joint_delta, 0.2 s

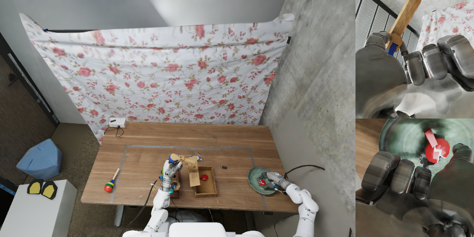R joints -68 -53 23 -63 -34 44 26, 448 -546 46, 3 18 -98, -97 25 1, 59, tips -66 -128 236, -61 -198 237, -29 -144 135, -8 -146 131, 11 -151 124. L joints 71 15 25 -107 -33 -37 -7, 427 39 393, 1 -77 63, 100 -3 -5, 20, tips -65 151 222, -66 180 222, -32 151 125, -12 153 123, 9 160 116. Camera -103 62 1332, 67 0 -75, 0 -100 0

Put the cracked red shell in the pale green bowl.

R464493544434543470553502t500500500i500500500m500500500r500500500 L500500500500500500500480t500500500i500500500m500500500
